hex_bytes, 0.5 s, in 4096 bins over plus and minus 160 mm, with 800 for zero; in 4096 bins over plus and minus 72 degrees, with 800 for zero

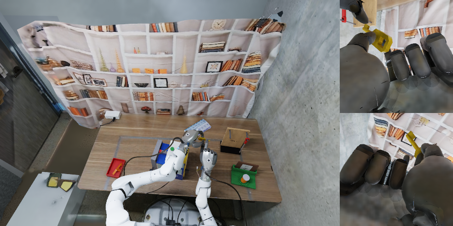R 219 1001 585, 21 19 96, -40 91 -9, 31, tips -55 -136 238, -53 -177 237, -21 -135 138, -1 -137 134, 13 -143 127. L 206 994 609, 67 71 22, -10 -20 97, 7, tips -58 157 213, -58 173 213, -33 154 123, -15 157 118, 1 164 112. Camera 1343, -1 77 64, 100 1 0

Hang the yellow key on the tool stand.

7F47F89548057F2804FFF8677607BE8528BD7B6800800800800800800800800800800800800800800800FFF800800800800800800800800800800800800800800800
